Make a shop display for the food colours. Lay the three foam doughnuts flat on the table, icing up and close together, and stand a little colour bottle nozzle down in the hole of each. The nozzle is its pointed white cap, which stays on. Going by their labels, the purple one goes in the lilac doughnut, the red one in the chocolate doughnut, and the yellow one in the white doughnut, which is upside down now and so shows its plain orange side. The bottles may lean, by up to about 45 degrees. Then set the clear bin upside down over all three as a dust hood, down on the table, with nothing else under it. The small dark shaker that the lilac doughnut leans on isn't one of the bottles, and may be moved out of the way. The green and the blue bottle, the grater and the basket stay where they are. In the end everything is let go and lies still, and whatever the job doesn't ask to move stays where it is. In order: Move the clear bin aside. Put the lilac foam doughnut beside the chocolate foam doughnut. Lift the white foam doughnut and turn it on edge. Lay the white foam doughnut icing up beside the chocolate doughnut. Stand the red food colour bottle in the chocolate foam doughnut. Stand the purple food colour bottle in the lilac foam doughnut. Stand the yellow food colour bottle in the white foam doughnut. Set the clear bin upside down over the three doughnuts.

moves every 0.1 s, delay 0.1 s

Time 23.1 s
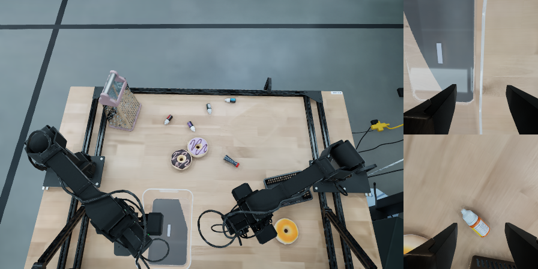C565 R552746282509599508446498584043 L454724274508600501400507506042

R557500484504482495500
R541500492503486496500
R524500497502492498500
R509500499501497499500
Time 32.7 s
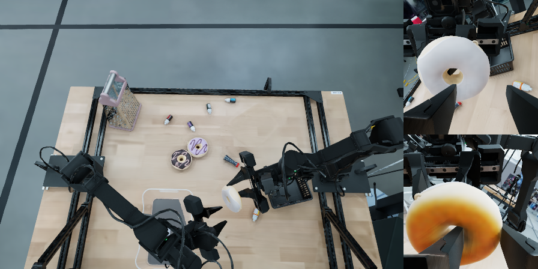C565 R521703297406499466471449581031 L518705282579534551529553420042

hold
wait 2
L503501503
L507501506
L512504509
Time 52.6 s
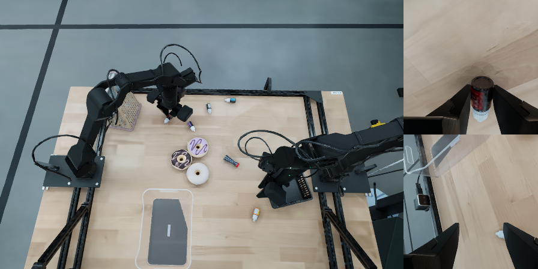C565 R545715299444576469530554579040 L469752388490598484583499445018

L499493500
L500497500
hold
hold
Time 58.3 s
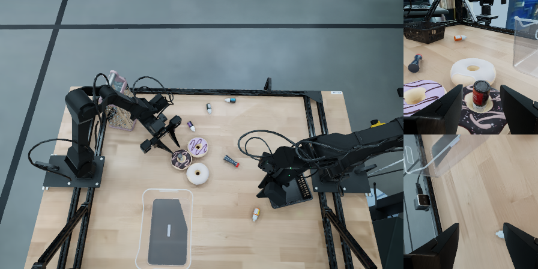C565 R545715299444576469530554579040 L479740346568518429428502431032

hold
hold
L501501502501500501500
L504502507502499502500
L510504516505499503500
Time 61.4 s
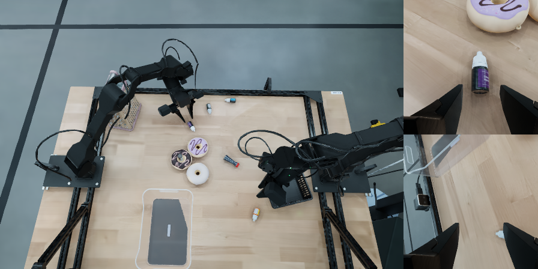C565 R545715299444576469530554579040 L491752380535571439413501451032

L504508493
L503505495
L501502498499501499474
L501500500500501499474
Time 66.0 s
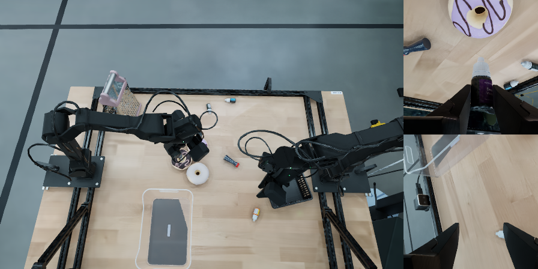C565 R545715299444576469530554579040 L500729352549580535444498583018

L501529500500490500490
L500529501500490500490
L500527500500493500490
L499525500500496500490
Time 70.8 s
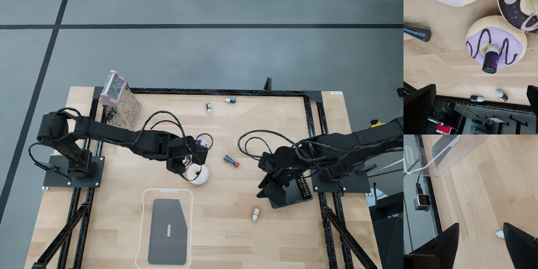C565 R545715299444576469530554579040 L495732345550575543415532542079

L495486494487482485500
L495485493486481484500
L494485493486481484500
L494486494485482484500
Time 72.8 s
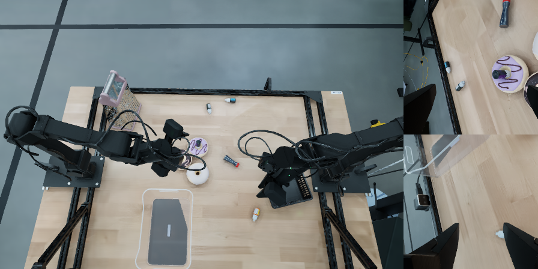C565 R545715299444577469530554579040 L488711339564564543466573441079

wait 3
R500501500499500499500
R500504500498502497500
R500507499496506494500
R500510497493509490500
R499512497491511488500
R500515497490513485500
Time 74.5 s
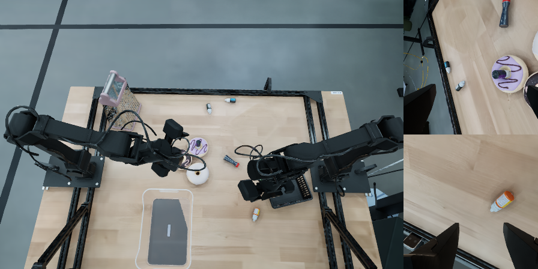C565 R548736297479592466595527514040 L488711339564564543466573441079

R505519497495523479500
R505519497496523480500
R505517497497521482500
R505515498498519484500
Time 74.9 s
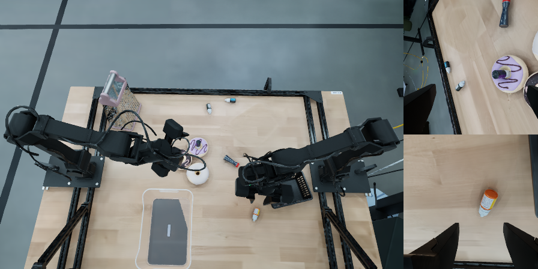C565 R551744296493594465598501483040 L488711339564564543466573441079

R504512498498516486500
R503509499499513488500
R502507499499509492500
R501504499500506495500
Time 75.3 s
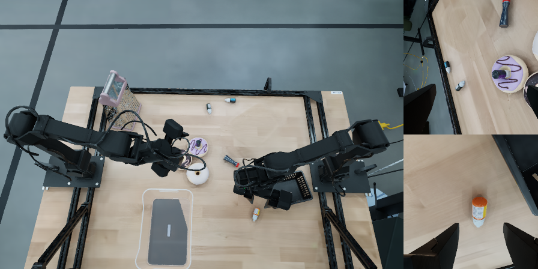C565 R553748295502593464592485465040 L488711339564564543466573441079

R501501500500503498500
hold
hold
hold
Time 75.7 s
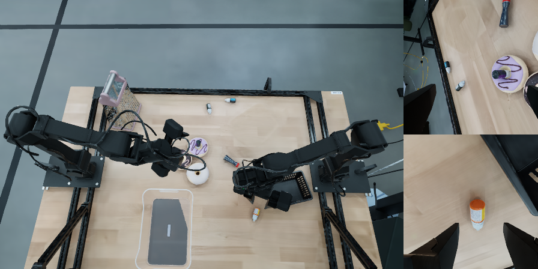C565 R554748295503593464591483462040 L488711339564564543466573441079

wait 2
R499504498500499500494
R499506497500498500494
R499510496499497500490
R499513495499498500493
R499514495500499500495
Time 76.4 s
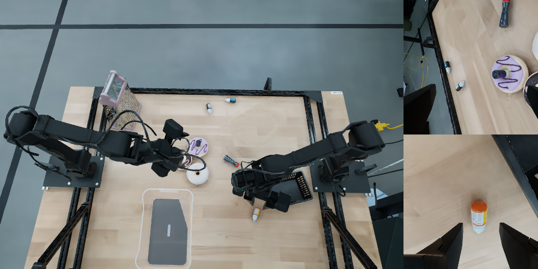C565 R553752293504593463592483466030 L488711339564564543466573441079

R499513495
R500514495
R500512495
R501508496
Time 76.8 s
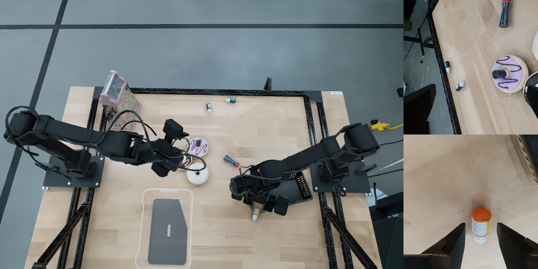C565 R553757291504593464593483466028 L488711339564564543466573441079

R500506497
R500504499500500499478
R500502500500500500478
R500500500500500500488
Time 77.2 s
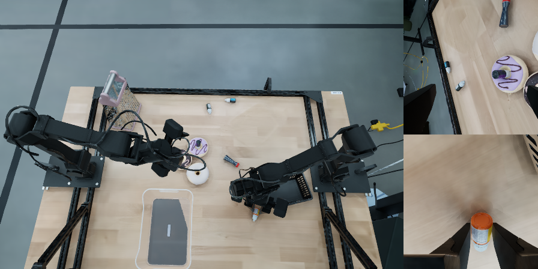C565 R553758291504593464592483466018 L488711339564564543466573441079

R501500500500500499490
R500497500500500500490
R499493500500500500490
R500489500
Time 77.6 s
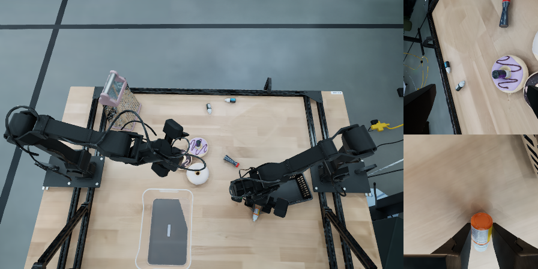C565 R553757291504593464592483466018 L488711339564564543466573441079

R499486500
R501485500
R500484500
R500490500
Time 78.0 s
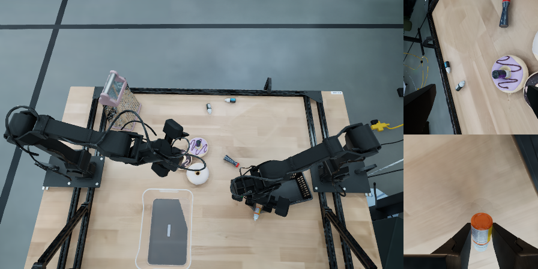C565 R553752291504593464592482466018 L488711339564564543466573441079

R499490500
R499487500
R500488500
R501494500
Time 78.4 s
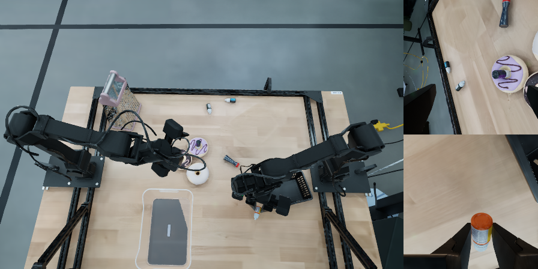C565 R553748291505593464592482466018 L488711339564564543466573441079

R500498499
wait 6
R499501501500499501490
R497502501501497503490
R492504503502495506490
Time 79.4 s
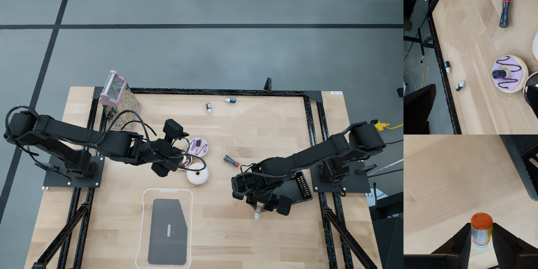C565 R552747291504593464593483467018 L488711339564564543466573441079

R486506505504492510490
R482508506505490512490
R479509508507488514490
R475509509509486517490
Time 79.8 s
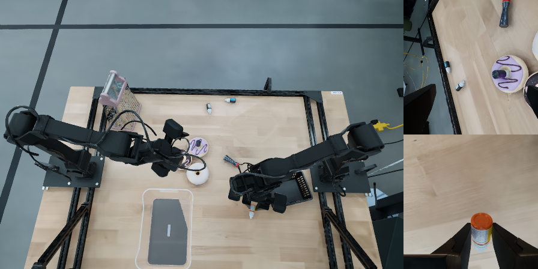C565 R546750293494595469598500479018 L488711339564564543466573441079

R472508510511484518490
R469507512512483519490
R467506514514483520490
R465504515516483521490
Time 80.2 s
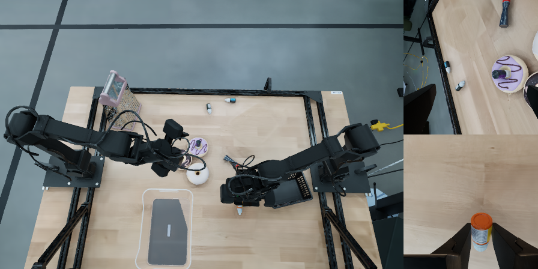C565 R533753298475595482596526504018 L488711339564564543466573441079

R465502515518483521490
R465499516520483520490
R465497517522484519490
R466494519524486519490
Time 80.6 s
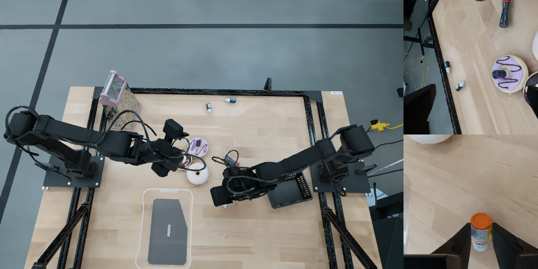C565 R518752305452588498581545537018 L488711339564564543466573441079

R469492519525487518490
R472490519526489516490
R474487519526490514490
R477486520526492513490
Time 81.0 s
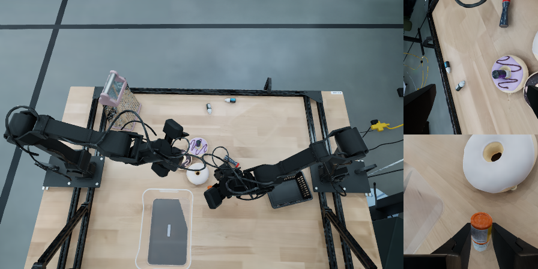C565 R506748312433573516562543565018 L488711339564564543466573441079

R480486520525494511490
R484485520525496510490
R487484518523498509490
R491485517522500507490
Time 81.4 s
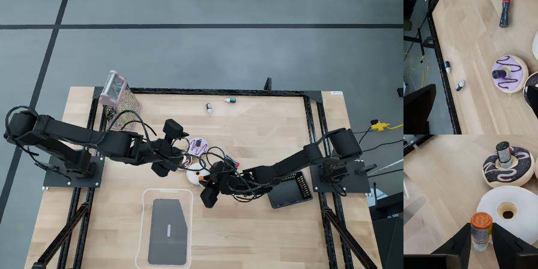C565 R499741320422554533552525582018 L488711339564564543466573441079

R493486516520501505490
R495488514518501504490
R497489513516501503490
R499491511513502502490
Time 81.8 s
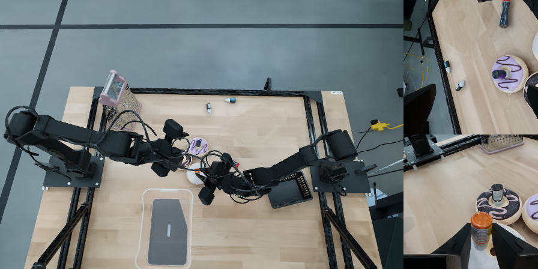C565 R497736325420540545551507586018 L488711339564564543466573441079

R500493509510502501490
R500495507507502501490
R500497504504501501490
hold
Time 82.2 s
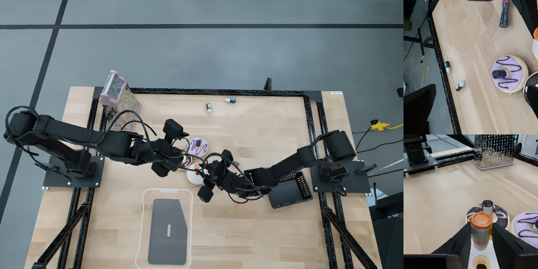C565 R497733327420533550553498585018 L488711339564564543466573441079

hold
hold
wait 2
R500507500
R500512501
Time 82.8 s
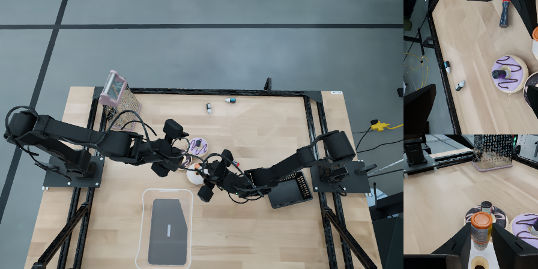C565 R497734327420533550553498585018 L488711339564564543466573441079

R500510501
R500510501
R500513499
R500515500
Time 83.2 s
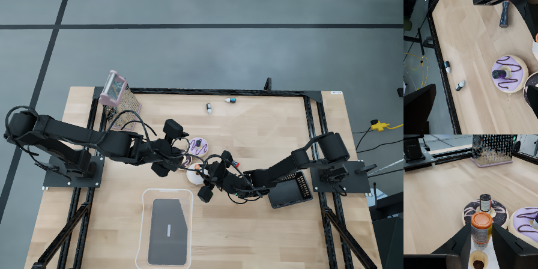C565 R497739328420533551553498585018 L488711339564564543466573441079

R500512500
R500512500
R500513500
R500512500
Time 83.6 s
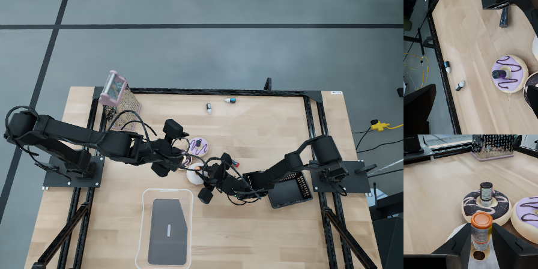C565 R497745328420533551553498585018 L488711339564564543466573441079

R500509500
R499506500
R499504501501500500514
R499501501501500500510
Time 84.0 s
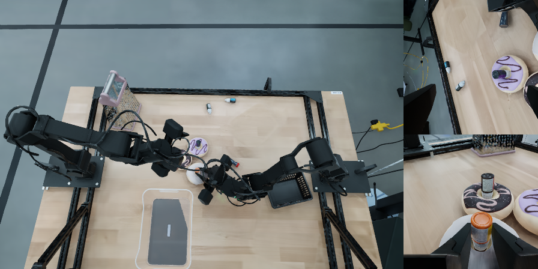C565 R497747328420533551553499585019 L488711339564564543466573441079

R500501501500500500507
hold
R503499498
R506497497
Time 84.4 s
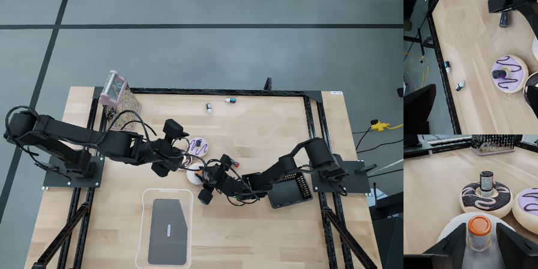C565 R497747328420533551553498585027 L488711339564564543466573441079

R505498497
R506495497
R508491495
R510490494
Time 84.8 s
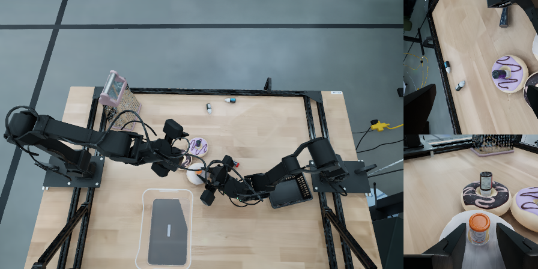C565 R500745326420533551553498585027 L488711339564564543466573441079

R507494497
R506492497500500499540
R506489496500500500540
R505492497500500500540
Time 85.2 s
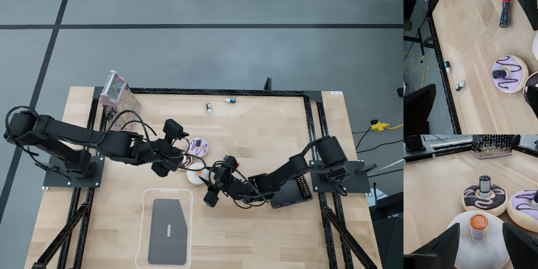C565 R502742325420533551553497585058 L488711339564564543466573441079

R502497499500500500521
R500499500500500500510
hold
hold
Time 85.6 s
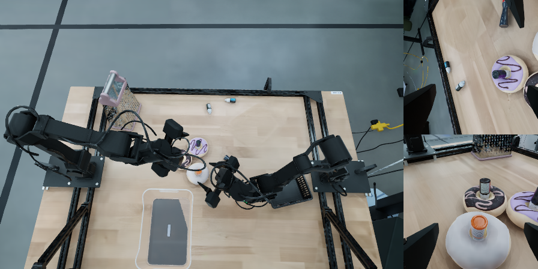C565 R503741324420533551553497585079 L488711339564564543466573441079

hold
R501495473499492498500
R508487422498476494500
R515485408498472493500
R511491447499483496500
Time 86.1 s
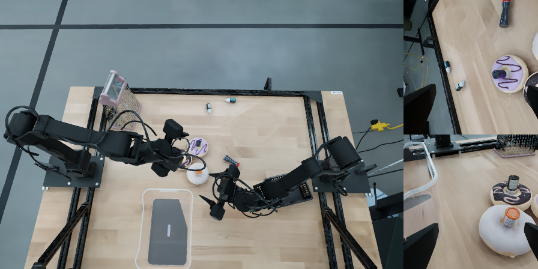C565 R505738300413539528530497595079 L488711339564564543466573441079

R503498490500496499500
R499500502
hold
hold
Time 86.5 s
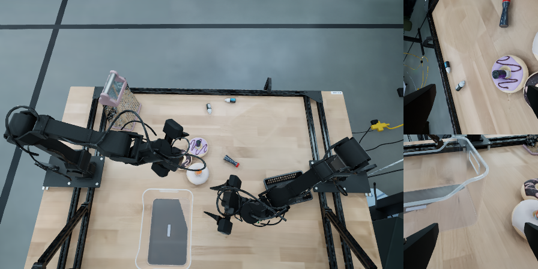C565 R506737298412540526527497596079 L488711339564564543466573441079

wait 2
R493506477499493498500
R482518432499480495500
R481522419499476494500
R491513453499486497500
R497504490500497499500
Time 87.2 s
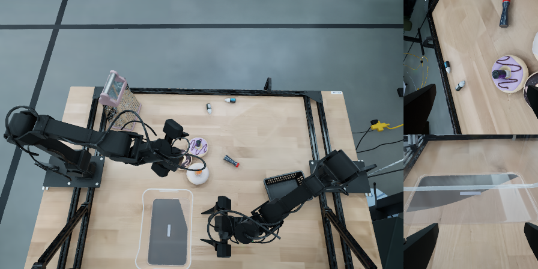C565 R500744274411546503503498600079 L488711339564564543466573441079

R499501502
hold
hold
hold
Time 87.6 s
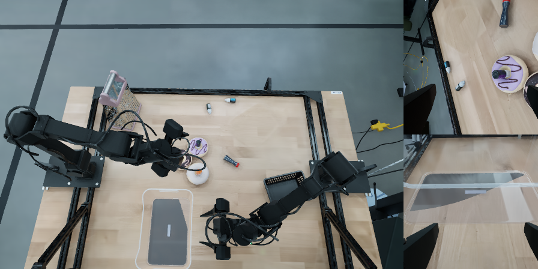C565 R499744275411546505504497600079 L488711339564564543466573441079

L500501498
L500501494498500500500
L499503489496499499500
L498504482494499498500
L496507477493499497500
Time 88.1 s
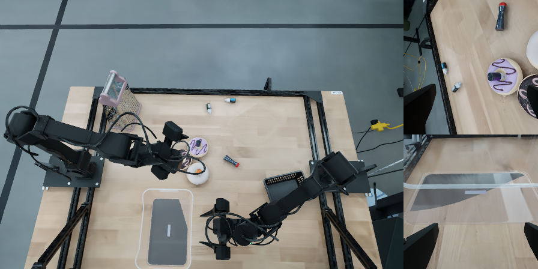C565 R499744275411546505504497600079 L488712334564565541467571438079

L495508473491499497500
L493508469490498497500
L492507465488498496500
L489509463488498496500
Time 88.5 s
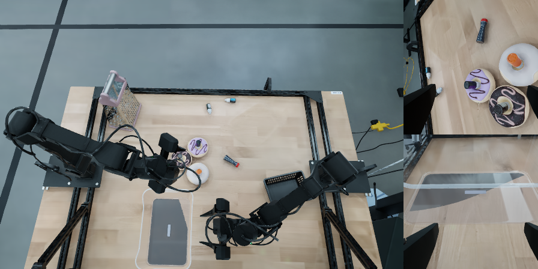C565 R499744275411546505504497600079 L485715322566567534472564428079

L487509462487497497500
L484509461486497497500
L482509460485497497500
L480510461486497497500
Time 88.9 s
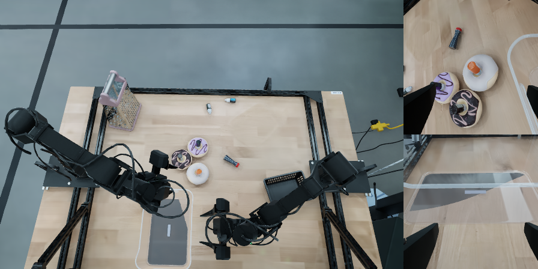C565 R499744275411546505504497600079 L479718307568569524478550416079

L477509462486496498500
L476509464485496498500
L475508467486496498500
L474508469486496499500
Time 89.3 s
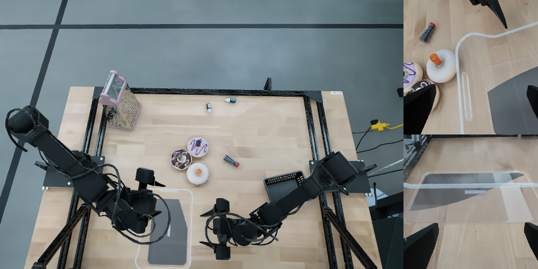C565 R499744275411546505504497600079 L469721293569571514485534407079

L474507472487496499500
L474508475488497499500
L474506477488497499500
L476506481489497500500
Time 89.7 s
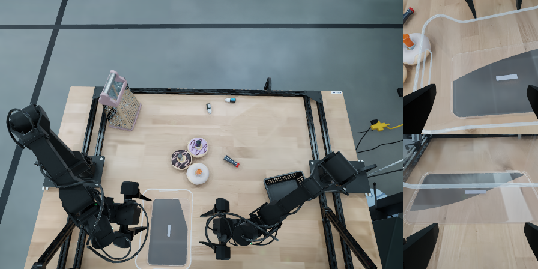C565 R499744275411546505504497600079 L458724283570572506490518402079

L478505484490497500500
L480505487492497500500
L483503489493498500500
L487503492494498500500
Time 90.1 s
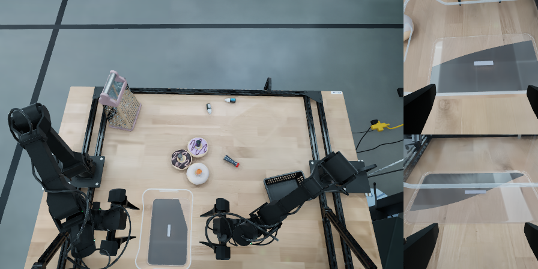C565 R499744275411546505504497600079 L450725278570572500494506400079

L491502494496499501500
L494501497
L497501499
hold
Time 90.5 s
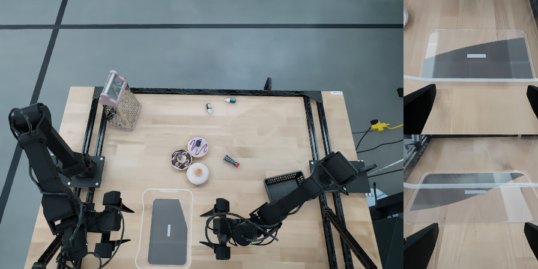C565 R499744275411546505504497600079 L447726276569572498495503400079

hold
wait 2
R498500500 L502506500
R496501500 L504511500
R495501501 L504512500
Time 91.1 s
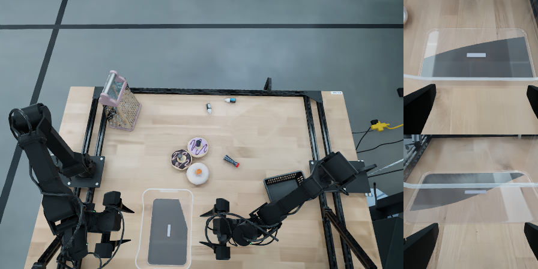C565 R499744275411546505504497600079 L448728277569572498495502400079

R496501500 L503513500
R495501499 L503514500500500500500
R495500499 L503513500
R495501500 L504512500
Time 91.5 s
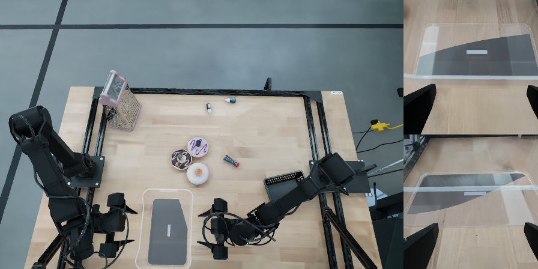C565 R497745275411546505504498600079 L449733276569572498495502400079

R495502501 L504513499
R495501500 L503512499
R496501500 L503512500
R495501500 L504514500
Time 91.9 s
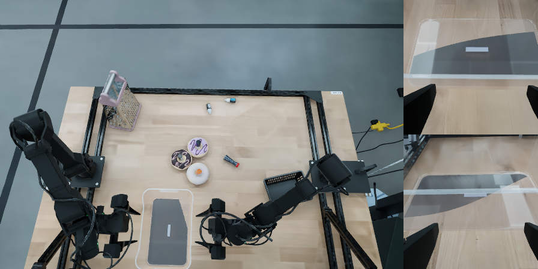C565 R495745275411546505504498600079 L450738276569572498495502400079

R495501500 L503513500
R495501500 L503513500
R495501500 L504513500
R495500500 L504512499500500500500
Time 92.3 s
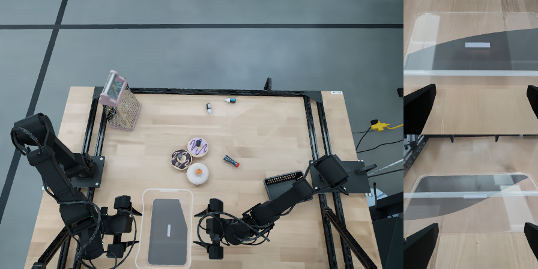C565 R494746275411546505504498600079 L452743276569572498495502400079

R495500500 L503507500
R495499500 L503502500
R496497500 L503499500
R496495501 L504497499
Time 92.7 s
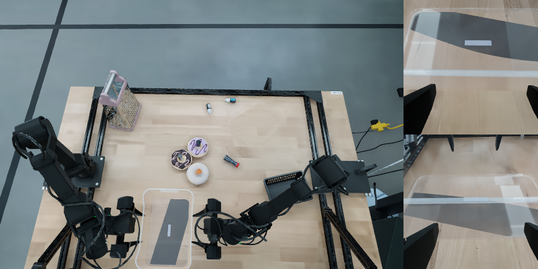C565 R492746275412546505504498600079 L453745276569572498495502400079

R495492501 L505494499
R493489502 L506493499
R492486502 L507491499
R491482502 L509487499
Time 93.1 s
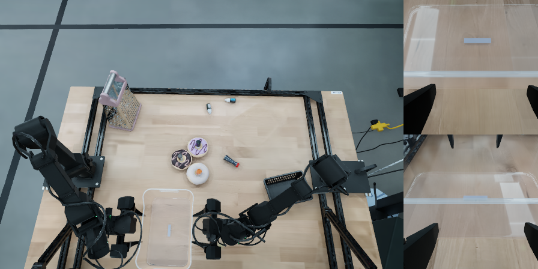C565 R492746275413549505503496600079 L453745276566575498494503400079

R492478502 L508483500
R494476502498500503500 L508480500499498497500
R495475502497500504500 L510479499498498496500
R497475502497500503500 L512478498497499496500
